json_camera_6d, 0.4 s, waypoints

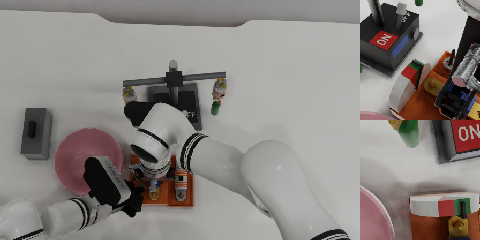R -56 129 1024, -6 32 95, 100 2 5, 23. L -88 156 1019, 48 -6 87, 57 78 -25, 0. Camera 1057, 0 -31 -95
{"right": {"position": [-0.056, 0.129, 1.024], "rotation": [0.006, -0.947, 0.322, 0.998, 0.024, 0.054], "gripper": 0.023}, "left": {"position": [-0.088, 0.156, 1.019], "rotation": [0.669, -0.616, -0.415, 0.566, 0.785, -0.254], "gripper": 0.000}}

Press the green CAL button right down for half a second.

{"right": {"position": [-0.056, 0.129, 1.024], "rotation": [0.005, -0.946, 0.324, 0.998, 0.024, 0.054], "gripper": 0.000}, "left": {"position": [-0.091, 0.158, 1.022], "rotation": [0.672, -0.620, -0.405, 0.570, 0.782, -0.253], "gripper": 0.000}}
